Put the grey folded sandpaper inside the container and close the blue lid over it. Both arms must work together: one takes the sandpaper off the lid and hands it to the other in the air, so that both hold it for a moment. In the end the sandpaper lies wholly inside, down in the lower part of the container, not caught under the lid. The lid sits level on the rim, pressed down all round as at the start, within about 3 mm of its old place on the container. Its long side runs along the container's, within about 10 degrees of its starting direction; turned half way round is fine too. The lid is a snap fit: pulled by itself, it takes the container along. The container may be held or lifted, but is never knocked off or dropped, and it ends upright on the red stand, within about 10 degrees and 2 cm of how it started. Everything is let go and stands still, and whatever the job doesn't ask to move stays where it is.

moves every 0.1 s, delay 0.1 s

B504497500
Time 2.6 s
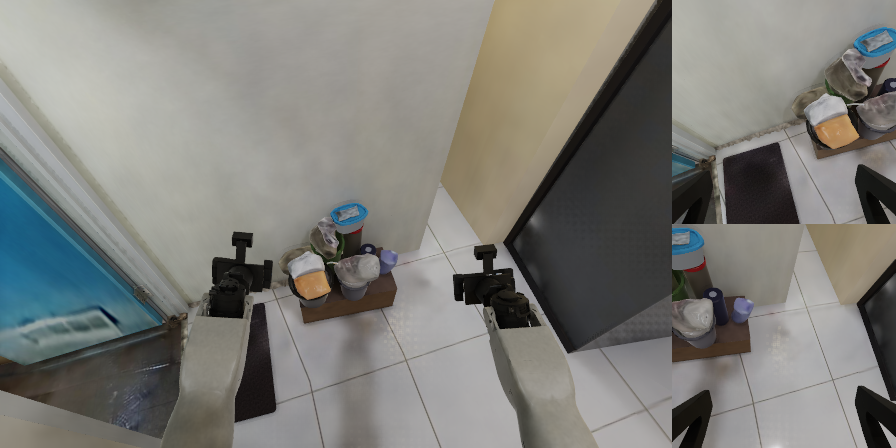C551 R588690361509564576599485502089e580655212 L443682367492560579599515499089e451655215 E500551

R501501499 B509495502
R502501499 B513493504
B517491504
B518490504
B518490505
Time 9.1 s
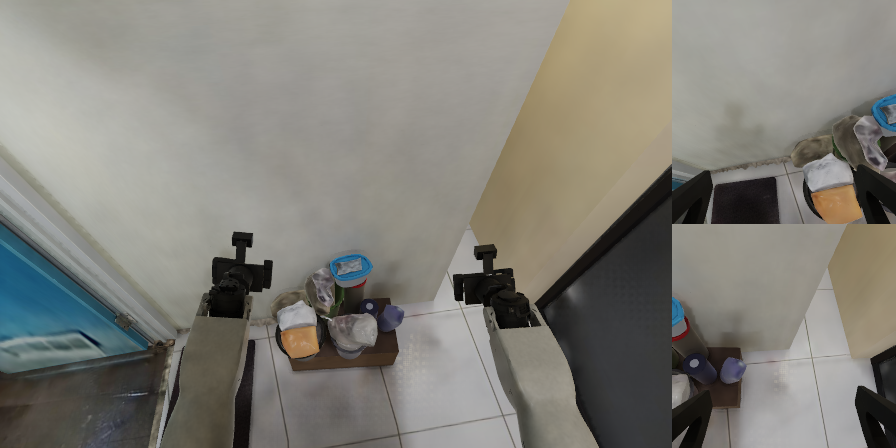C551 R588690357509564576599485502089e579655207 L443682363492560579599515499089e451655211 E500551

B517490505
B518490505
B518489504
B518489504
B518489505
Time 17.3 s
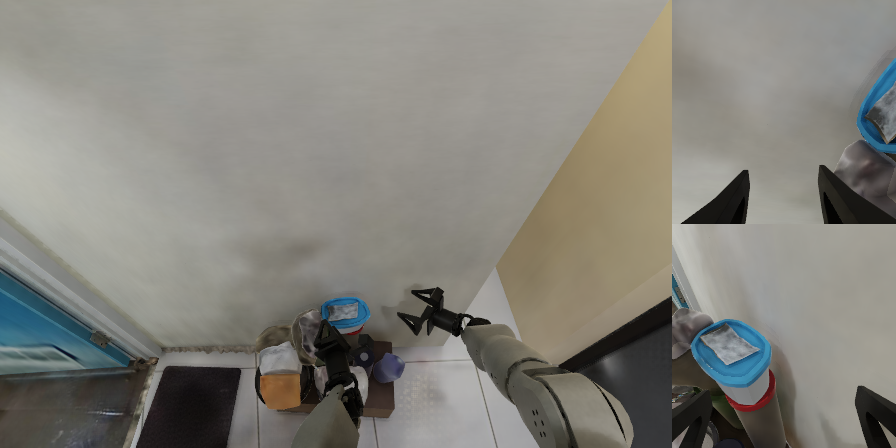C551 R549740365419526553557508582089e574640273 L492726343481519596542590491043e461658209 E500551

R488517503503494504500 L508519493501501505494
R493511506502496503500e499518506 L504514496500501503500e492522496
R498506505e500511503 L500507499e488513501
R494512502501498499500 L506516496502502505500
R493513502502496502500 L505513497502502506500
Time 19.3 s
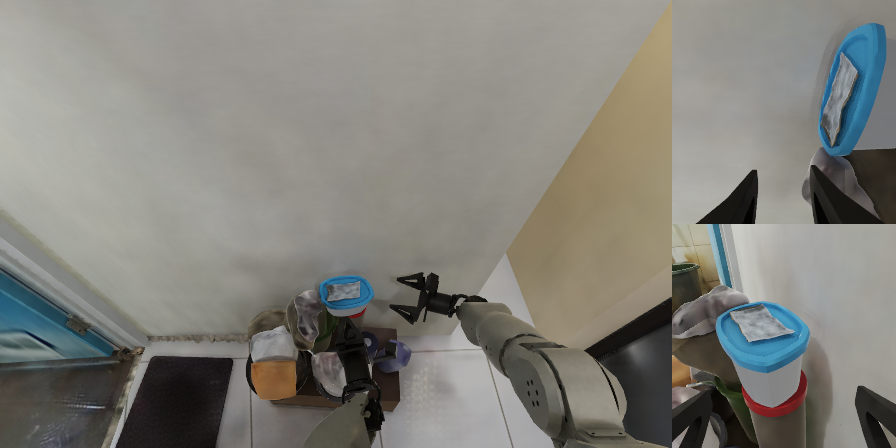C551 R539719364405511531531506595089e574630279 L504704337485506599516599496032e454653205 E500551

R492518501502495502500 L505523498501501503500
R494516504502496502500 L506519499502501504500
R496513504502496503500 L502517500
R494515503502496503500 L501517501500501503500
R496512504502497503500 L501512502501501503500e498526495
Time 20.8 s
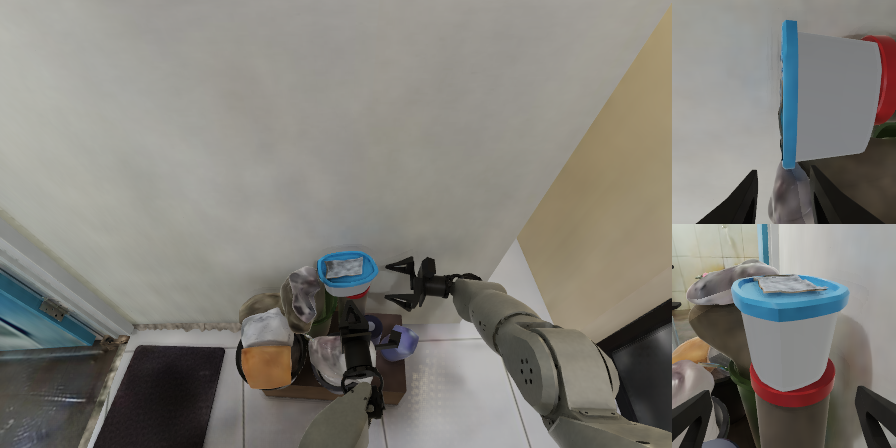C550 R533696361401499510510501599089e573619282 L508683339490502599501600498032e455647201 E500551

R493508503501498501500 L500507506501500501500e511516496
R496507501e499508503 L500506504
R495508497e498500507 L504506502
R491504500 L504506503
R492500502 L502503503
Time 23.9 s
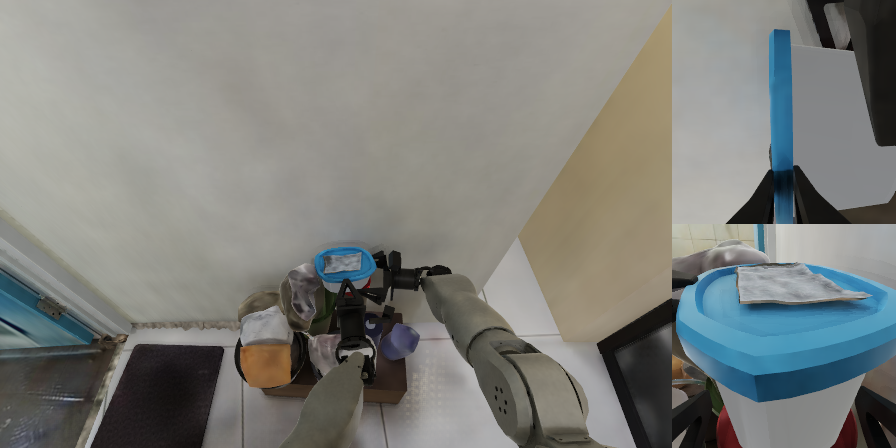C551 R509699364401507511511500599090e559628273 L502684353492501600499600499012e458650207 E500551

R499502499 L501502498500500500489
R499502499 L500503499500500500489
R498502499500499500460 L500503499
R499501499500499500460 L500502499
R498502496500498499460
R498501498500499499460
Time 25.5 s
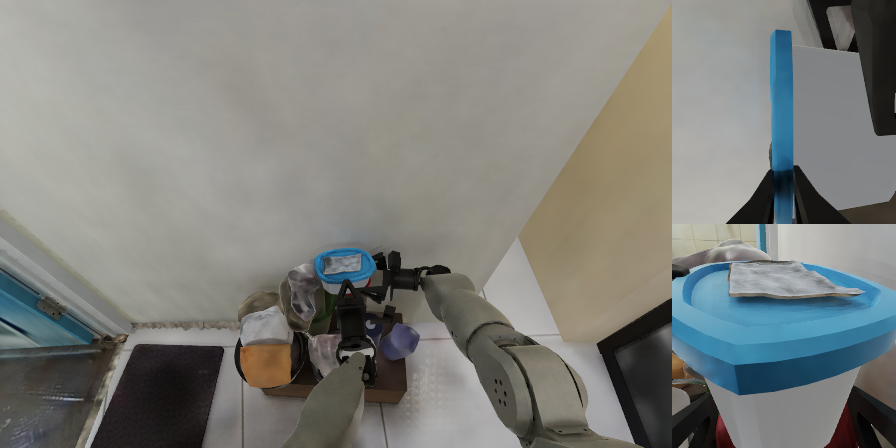C551 R509699364401506510510500599080e559626275 L502684351492505600500600495012e457650205 E500551

R500504500 L502490501504501501490
R502504501 L501490502504500501490
R502504501 L501491502504500501490
R502504501 L501491502504500501490
R502504501 L501491502503500501490
R502504501 L501492502
R501503500 L501493502
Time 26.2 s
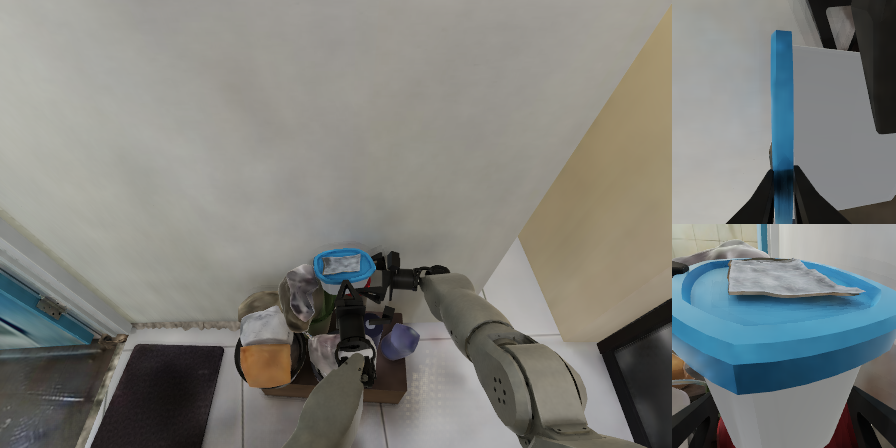C551 R508699364401506510510499600080e559626275 L502682351492502600498600498012e458650204 E500551

R501503500 L499504501
R500503499 L498513498497500499490
R500503500 L498513497497500499490
R500503500 L498509498
R501502500 L499505498
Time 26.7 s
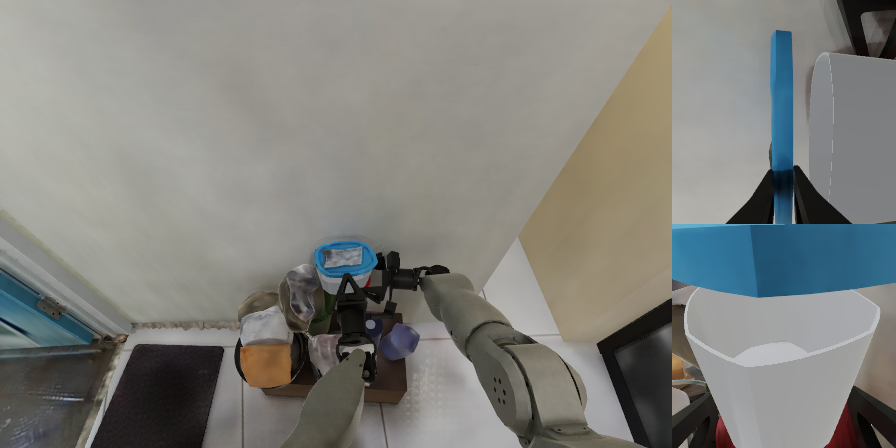C551 R508699364401506510510500600080e559626275 L502679352492500600499600500012e458650205 E500551

R501502499 L499503499
R500503499 L500502500
R500502500
R500502500
R500502499
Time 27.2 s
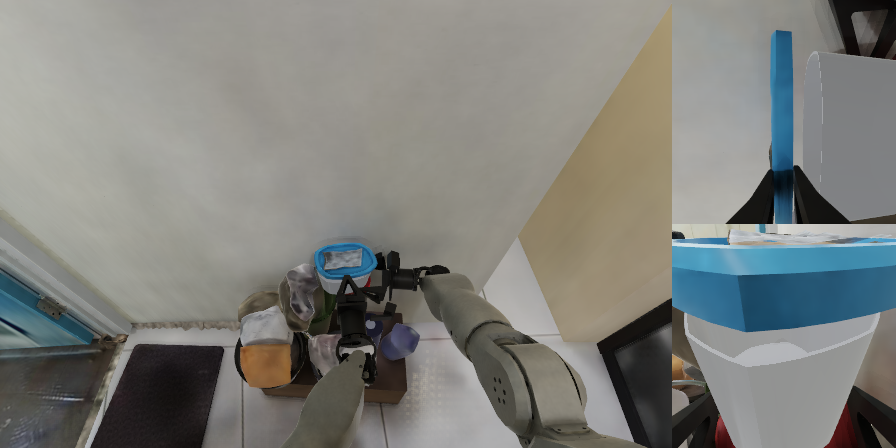C551 R508699364401506510510500599080e559626275 L502679352492500600499600500012e458650205 E500551

R500502499
R500503499
R500502500
R500502500
R500502499
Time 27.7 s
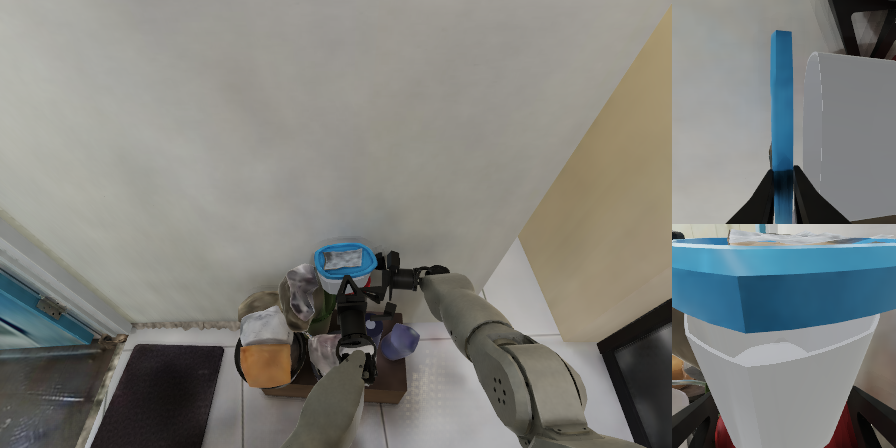C551 R508699364401506510510500599080e559626275 L502679352492500600499600500012e458650205 E500551

R501502499
R500500499501500500514 L500504500
R500498500500500500511 L500506500
R500499500500500500510 L500507500
R500497502 L500508500
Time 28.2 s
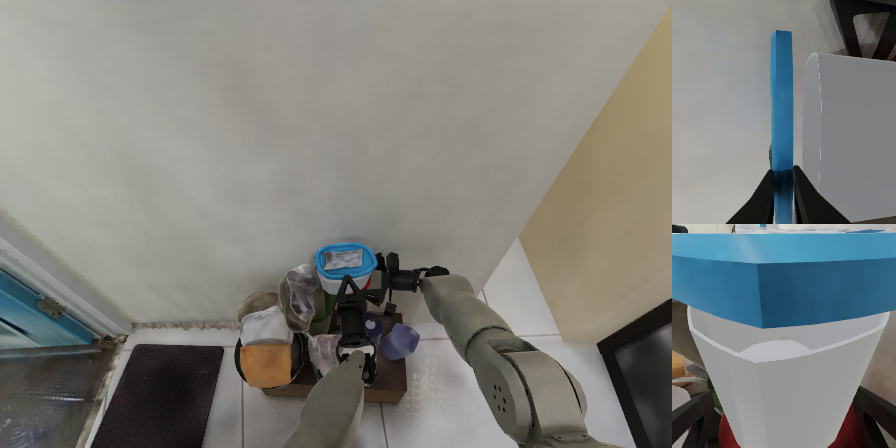C551 R508700362401507510510500599088e559628273 L502680352493500600499600500012e458650205 E500551

R500494505 L500507500
R500494505 L500507501
R500494505 L499506501500499500525
R500495505 L500505501499499500525
R500497503 L500504500499500500522
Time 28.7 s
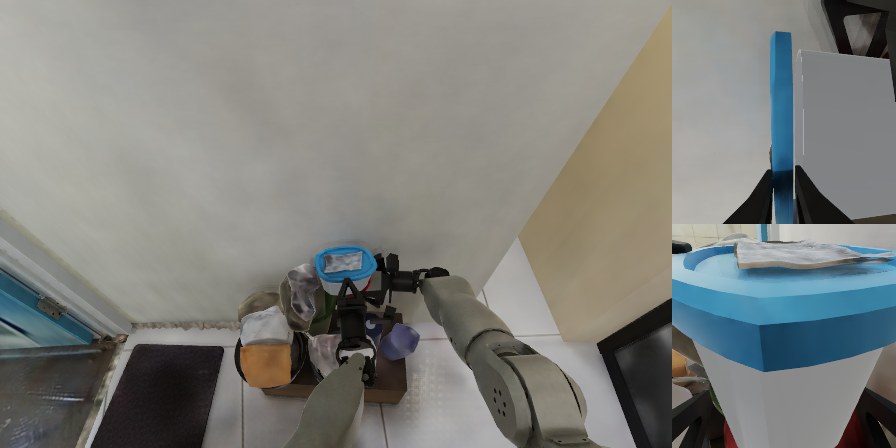C551 R508700362401507510510500600089e559628272 L502682352493499600499600501022e459650205 E500551

R500499502 L500506500498500500505
L500508500
L499508500
L499508500
R507500500 L500507494
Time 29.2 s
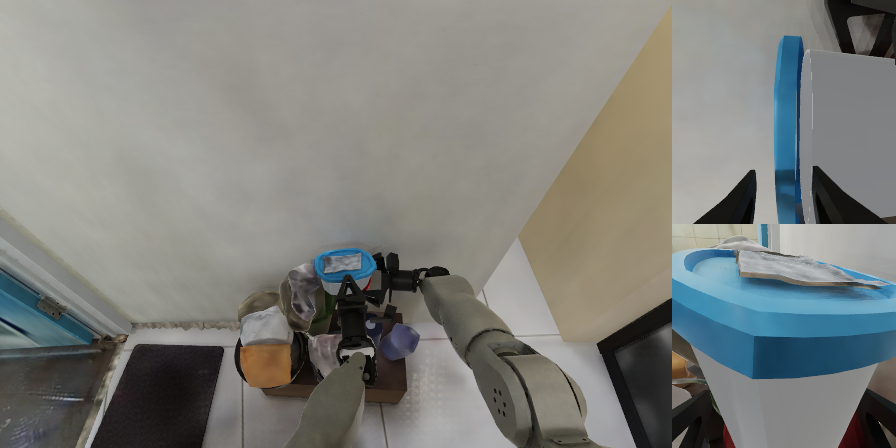C551 R508700363401507510510500600089e559629272 L503681352493498600499600502034e459650205 E500551

R512500499 L500506488
R523500498 L500503484496501498500
R532502496 L500500480494502497500
R537504494 L497495485490504495506
R537504495 L495486493488506493506
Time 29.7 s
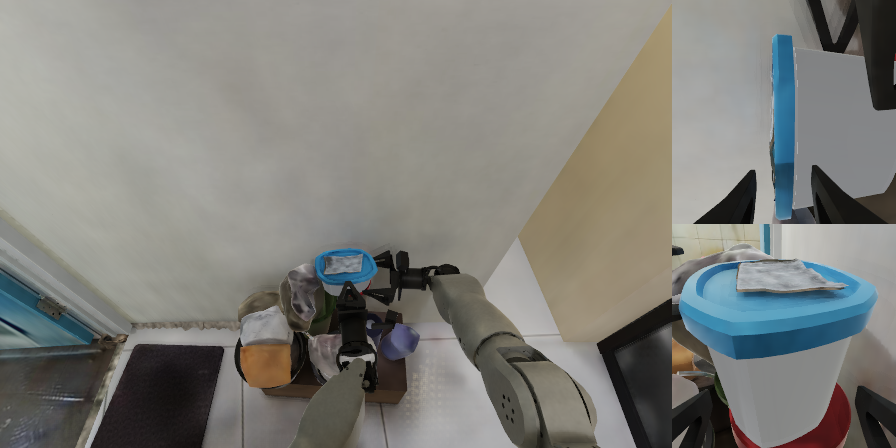C551 R515698362401507509509499600089e563631269 L503684347494509599503600491035e456650201 E500551

R531493496499499496500 L494478500487506492507
R526481497499498493500e529520468 L492474504488506492505
R519471497501497490500e533521464 L493477504490505493506
R517471495500496488500 L493480504492504494500
R516472496500497488500 L495482504494504495500
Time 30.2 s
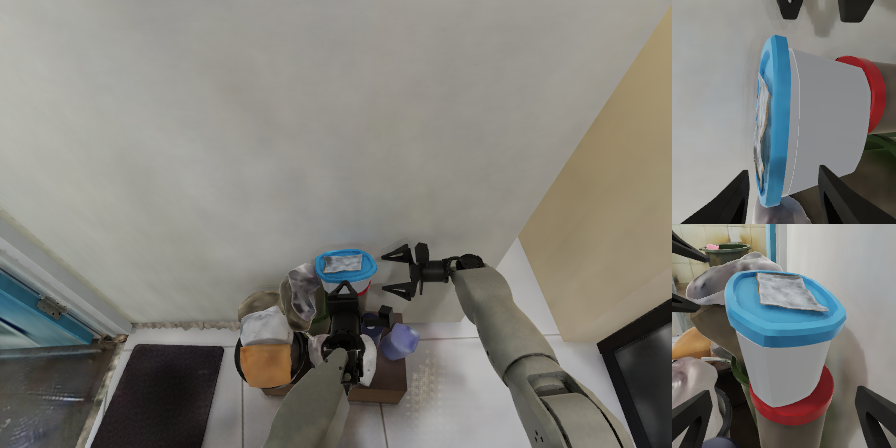C551 R527689361401516505505500600089e574636260 L501679344507537593514592462043e446649199 E500551

R509470497500497488500 L496483504493504495505
R504466499501496489500 L495482504492504495505
R501469499501496490500e525499495 L494481505493504495500
R498469500501497491491e525497499 L493482508494504495500
R498468500500498490491 L493487509492504494500
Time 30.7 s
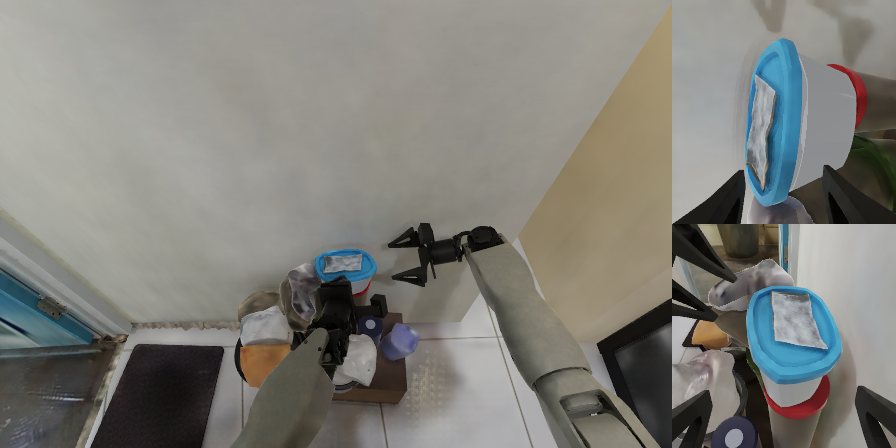C551 R528673359406534499499500600088e584638253 L500676344519553583519581444048e441649203 E500551

R498466503501498491495 L493488510493503495500
R493465503501497492494 L491487514492503494506
R490465502501497492494 L491488515489505493506
R493477501501498495500e516493508 L491489515494503495500
R497489501e516494506 L489488517494503496500
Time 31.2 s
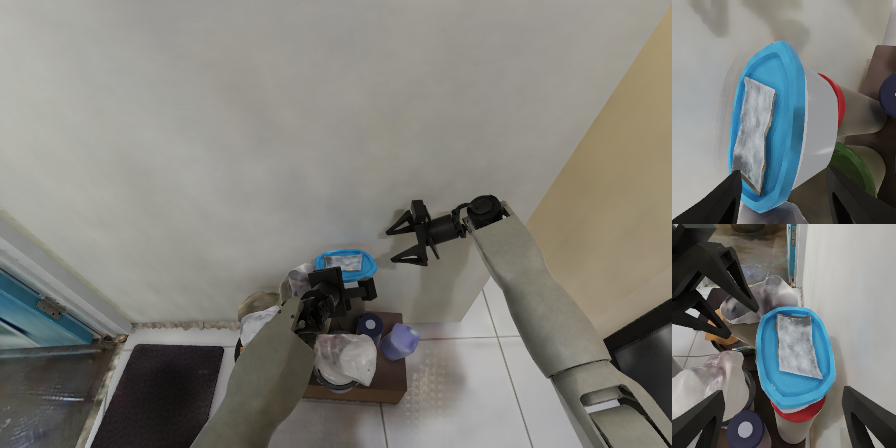C551 R525657360412547495494500600073e591636255 L498673347532566568523564426052e437648211 E500551

R506499503 L490492515489504494500
R507503502 L490494515485506492507
R502502501 L485488523488504492507
R501502501e508498501 L485487523488504492507
Re509498502 L488491520487505493500
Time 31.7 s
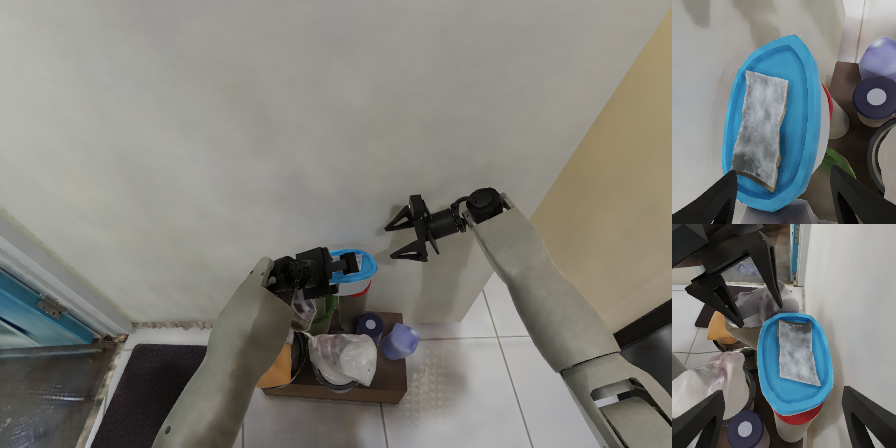C551 R525655360412547495494499600073e595634257 L493671352549576543522537410059e434646227 E500551

R502503500 L488493519486505493505
R503501502 L487492521487505493500
L487491522487504492506
R499502499 L487492521488504493500
Re508497502 L491494516493502496500
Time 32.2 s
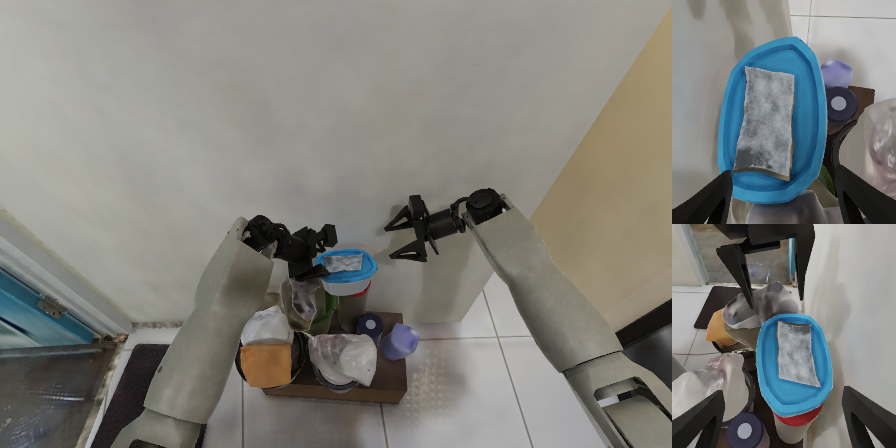C551 R525655360412548495494500600073e596633257 L489670357562577516515509401065e433642242 E500551

Re509497502 L498499513497501498500
R502502501 L502502510497501498500
R501501501 L502506509497500498500
R498501500 L505505507e497497508
R498502499 L508504506e496499505
